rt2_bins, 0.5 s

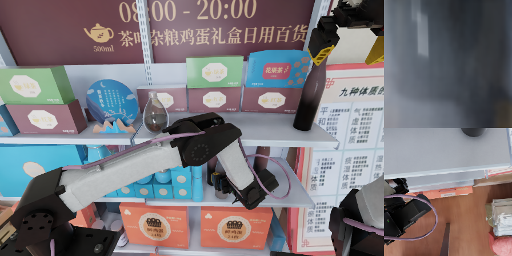R 279 -299 258, 46 -1 -89, -1 -100 0, 94. L 395 -75 -182, 87 44 -23, 45 -89 0, 60. Camera -152 -37 311, 87 13 -47, 13 -99 -3

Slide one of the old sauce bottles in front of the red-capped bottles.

0 128 128 128 128 128 128 0 128 128 128 129 128 128 204
